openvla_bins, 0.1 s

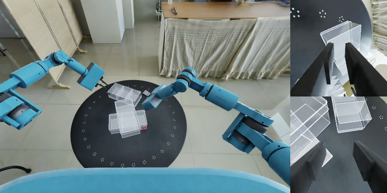R 0 32 793, -47 25 85, 57 -64 51, 42. L -258 -71 888, 47 39 79, 56 -82 8, 16. Base. Head 0 50. Camera 730, 0 -66 -75

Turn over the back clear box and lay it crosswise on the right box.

129 118 137 137 121 120 147 122 126 132 129 124 116 56 128 128 128 128 128
